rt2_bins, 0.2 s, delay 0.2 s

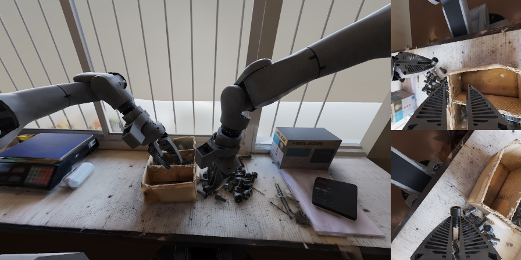R 164 -39 122, 10 15 -98, 86 49 17, 13. L 230 104 180, -8 -52 -85, 12 84 -53, 47. Base. Camera -238 26 565, 88 -1 -47, -2 -100 -2

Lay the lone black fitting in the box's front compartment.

0 154 147 133 140 111 170 255 128 128 128 128 128 128 155 128 128 128
